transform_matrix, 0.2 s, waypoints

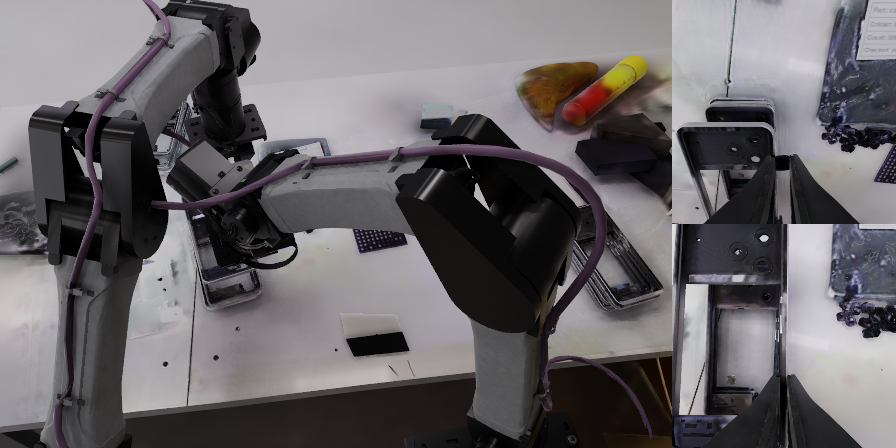R 317 50 87, 48 10 -87, 22 -98 1, 4. L 431 65 116, 3 1 -100, 22 -98 0, 9. Camera -123 -8 706, 59 -9 -81, -14 -99 0
right matrix: 0.850 0.217 0.480 0.317 0.194 -0.976 0.097 0.050 0.489 0.010 -0.872 0.087; gripper: 0.004
left matrix: 0.976 0.218 0.028 0.431 0.218 -0.976 0.010 0.065 0.029 -0.003 -1.000 0.116; gripper: 0.009

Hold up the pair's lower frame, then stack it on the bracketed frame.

right matrix: 0.850 0.217 0.480 0.318 0.194 -0.976 0.097 0.050 0.489 0.011 -0.872 0.087; gripper: 0.000
left matrix: 0.975 0.219 0.027 0.431 0.219 -0.976 0.012 0.066 0.029 -0.006 -1.000 0.116; gripper: 0.004
